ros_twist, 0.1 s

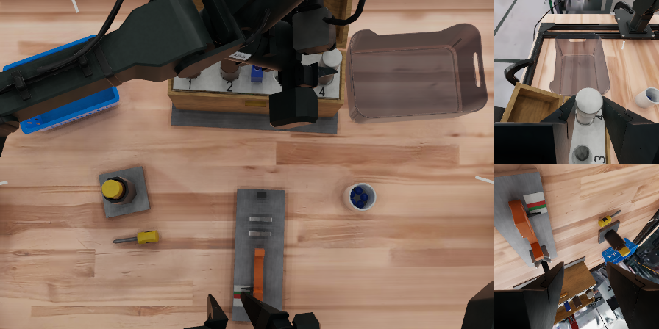R -104 28 127, 60 37 -71, -2 89 45, 44. L 209 -103 183, 2 -75 -66, -100 -2 0, 26. Camera 2 1 858, 11 0 -99, 0 -100 0

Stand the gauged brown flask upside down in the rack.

right_twist: {linear: {x: 0.000, y: 0.000, z: 0.000}, angular: {x: 0.00, y: 0.00, z: 0.00}}
right_gripper: {position: 0.044}
left_twist: {linear: {x: 0.003, y: 0.008, z: -0.094}, angular: {x: 0.00, y: 0.00, z: 0.00}}
left_gripper: {position: 0.000}
